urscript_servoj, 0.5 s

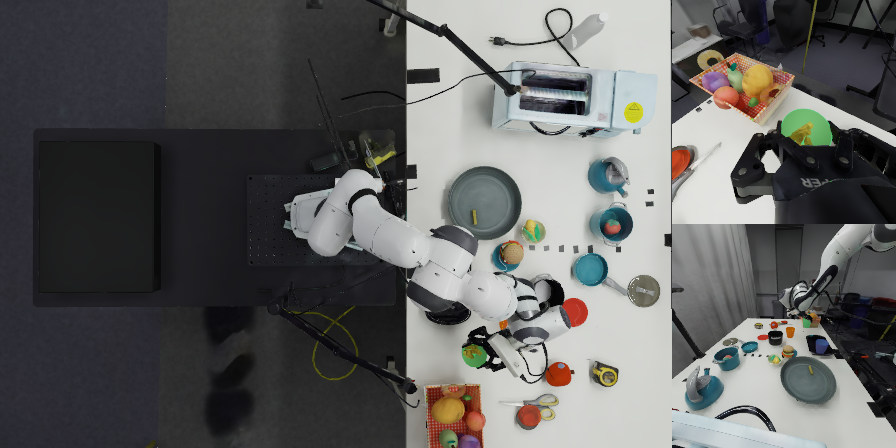R joints -32 42 1 -94 -47 104 -40, 415 -451 129, -62 -45 -64, -57 82 -2, 77. Camera -50 -53 1992, 2 1 -100, 100 -1 2
servoj([-0.5577, 0.7341, 0.0226, -1.6322, -0.8229, 1.8231, -0.6903])
rq_move(31)

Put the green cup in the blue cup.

servoj([-0.5569, 0.7357, 0.0261, -1.6227, -0.8066, 1.8076, -0.7131])
rq_move(148)
